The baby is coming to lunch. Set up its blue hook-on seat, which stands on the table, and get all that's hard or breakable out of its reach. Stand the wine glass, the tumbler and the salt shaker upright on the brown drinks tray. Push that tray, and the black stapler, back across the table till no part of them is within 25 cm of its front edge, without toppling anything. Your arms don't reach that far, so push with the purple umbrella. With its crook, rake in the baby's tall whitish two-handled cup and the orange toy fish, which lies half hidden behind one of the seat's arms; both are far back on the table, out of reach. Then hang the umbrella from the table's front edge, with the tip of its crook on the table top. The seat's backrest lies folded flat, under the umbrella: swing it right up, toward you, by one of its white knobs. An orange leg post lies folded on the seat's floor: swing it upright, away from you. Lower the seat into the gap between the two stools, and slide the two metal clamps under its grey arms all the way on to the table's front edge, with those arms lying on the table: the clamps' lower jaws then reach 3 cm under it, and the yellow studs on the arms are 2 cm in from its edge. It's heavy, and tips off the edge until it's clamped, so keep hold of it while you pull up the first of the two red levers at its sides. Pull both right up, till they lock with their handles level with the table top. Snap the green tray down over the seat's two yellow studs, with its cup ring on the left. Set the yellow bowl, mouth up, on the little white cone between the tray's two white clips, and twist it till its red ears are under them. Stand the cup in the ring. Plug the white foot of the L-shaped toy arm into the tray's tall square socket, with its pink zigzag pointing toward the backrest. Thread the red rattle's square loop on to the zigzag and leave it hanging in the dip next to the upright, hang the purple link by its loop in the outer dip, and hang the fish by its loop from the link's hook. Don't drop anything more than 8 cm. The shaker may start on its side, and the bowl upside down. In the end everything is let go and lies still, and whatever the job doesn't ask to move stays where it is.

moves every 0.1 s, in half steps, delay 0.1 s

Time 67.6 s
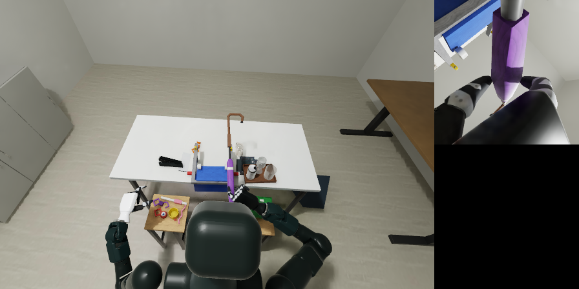C552 R521713349443517580434432468033e613736292 L412748355569535563453456577071e407772257

R575478477522512495490
R577484481520516493490
R575490483517516491490
R577498481515516489490
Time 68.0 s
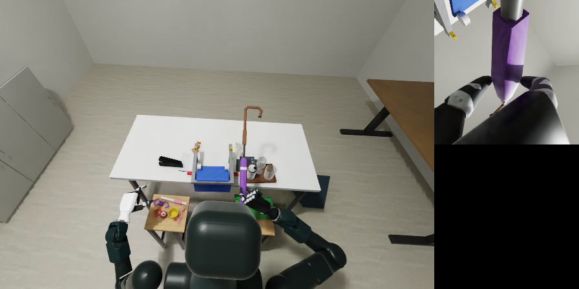C552 R534707346450504587430439463033e622731281 L412748355569535563453456577071e407772257

R579506481513518489490
R579512479511518487490
R570528471503516484490
R566538464499516482490
